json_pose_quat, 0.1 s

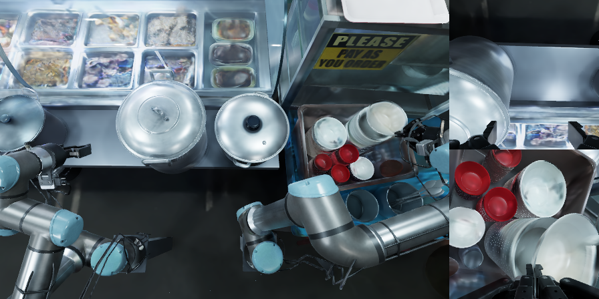R 440 -795 381, 45 20 -87, 80 35 49, 4. L 376 365 444, 50 0 -86, -1 100 -1, 87. Camera 112 -132 1242, 30 -1 -95, -1 -100 0
{"right": {"position": [0.440, -0.795, 0.381], "rotation": [0.140, 0.529, 0.809, 0.213], "gripper": 0.004}, "left": {"position": [0.376, 0.365, 0.444], "rotation": [0.261, -0.005, 0.965, -0.003], "gripper": 0.087}}

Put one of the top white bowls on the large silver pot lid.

{"right": {"position": [0.440, -0.795, 0.383], "rotation": [0.140, 0.528, 0.810, 0.211], "gripper": 0.000}}
